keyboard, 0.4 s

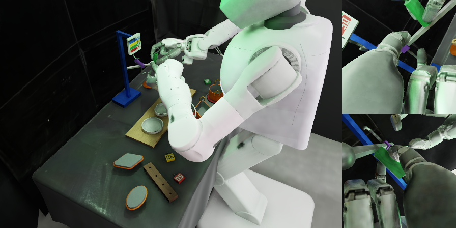R -84 643 1069, -70 47 -53, 66 16 -73, 17, tips -41 -83 196, -40 -108 195, -24 -79 95, -4 -81 90, 15 -87 80. L -97 652 1015, -12 -3 99, -20 98 1, 26, tips -45 79 195, -44 113 195, -25 78 98, -4 80 93, 15 85 83. Camera 870, -1 68 73, 100 2 0

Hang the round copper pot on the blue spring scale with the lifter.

R> a1 r3 x17 L> d8 r11 s12 e1 j2 z2
